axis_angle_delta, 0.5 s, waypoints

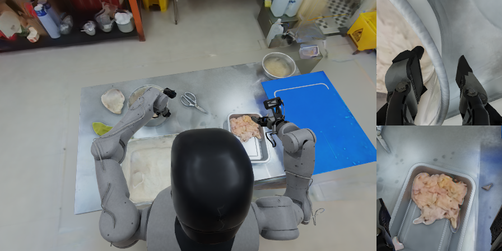R 455 -344 250, 79 22 -57, 27 -96 0, 121. L 564 154 83, 18 -6 -98, -57 -82 -5, 36. Camera 11 32 1120, 42 -1 -91, -4 -100 -1

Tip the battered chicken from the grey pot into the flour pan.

left position: 0.0 -0.1 0.0; rotation: -0.61 0.75 -0.25 0.3; gripper: 0.0
